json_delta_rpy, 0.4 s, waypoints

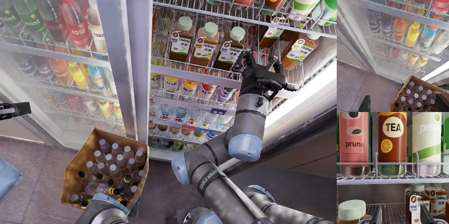R 455 -410 176, 89 -45 7, -45 -89 0, 55. L 379 278 139, 49 -1 -87, 1 -100 1, 88. Camera 85 -12 695, 38 -16 -91, -19 -98 9

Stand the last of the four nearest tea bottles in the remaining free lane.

{"right": {"position": {"x": -22.0, "y": -150.8, "z": -4.1}, "rotation": {"roll": 2.0, "pitch": 4.2, "yaw": -8.1}, "grip": 0.63}}
